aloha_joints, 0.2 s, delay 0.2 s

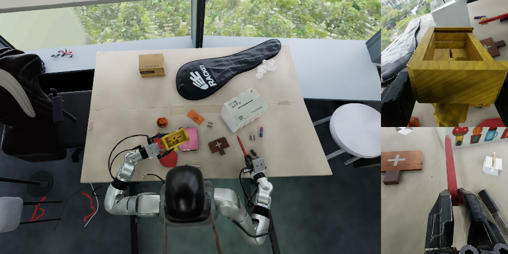R joints 38 -33 -32 -21 36 10 37, 182 -290 51, 88 25 -41, 27 -96 -1, 8. L joints -7 58 5 -35 -37 14 -41, 250 66 163, 42 -89 -18, -87 -34 -35, 62. Camera 3 -15 1039, 33 -2 -94, -6 -100 0
[-0.129, 1.008, 0.082, -0.606, -0.643, 0.251, -0.719, 0.76, 0.670, -0.582, -0.555, -0.369, 0.635, 0.170, 0.648, 0.10]

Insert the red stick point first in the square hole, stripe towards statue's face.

[-0.129, 1.008, 0.082, -0.606, -0.643, 0.251, -0.719, 0.26, 0.672, -0.584, -0.574, -0.386, 0.655, 0.184, 0.644, 0.00]
